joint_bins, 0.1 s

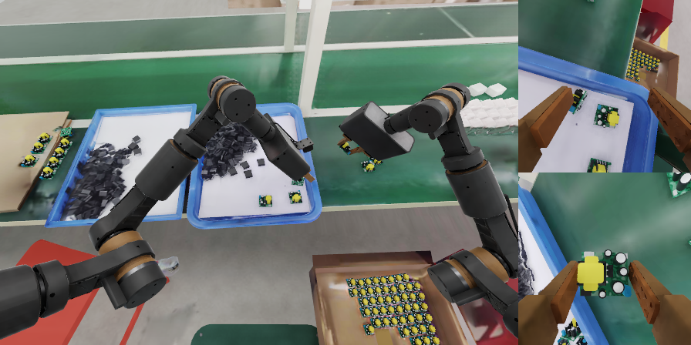R joints 159 -90 61 82 30 -97 -112, 641 -244 74, 36 32 -88, -41 -79 -46, 34. L joints -143 -122 130 -74 -27 90 11, 537 -109 109, -3 -62 -79, -93 -27 25, 54. Base. Head 0 55. Camera 190 -2 596, 57 0 -82, 0 -100 0

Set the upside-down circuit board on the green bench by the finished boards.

128 128 120 127 121 130 125 78 128 128 133 128 130 130 131 185 128 128 128 128 128
